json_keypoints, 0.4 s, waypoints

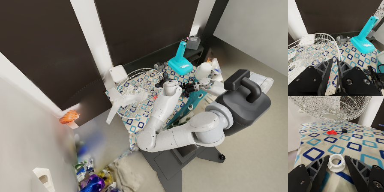R 366 -92 12, 48 77 -43, 85 -53 0, 41. L 434 44 221, 67 -43 -61, -44 -89 13, 11. Camera 15 542 996, 43 -33 -84, -61 -79 0
{"right": {"points": [308.5, -183.8, 63.8, 339.8, -75.8, 11.9, 391.8, -108.1, 12.1]}, "left": {"points": [354.4, 95.0, 294.4, 427.4, 30.2, 223.0, 441.1, 57.4, 218.9]}}

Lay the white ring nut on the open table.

{"right": {"points": [309.1, -184.1, 62.0, 358.0, -87.1, 10.1, 375.0, -97.7, 10.1]}, "left": {"points": [354.5, 95.1, 294.5, 429.8, 34.8, 222.4, 438.7, 52.5, 219.7]}}
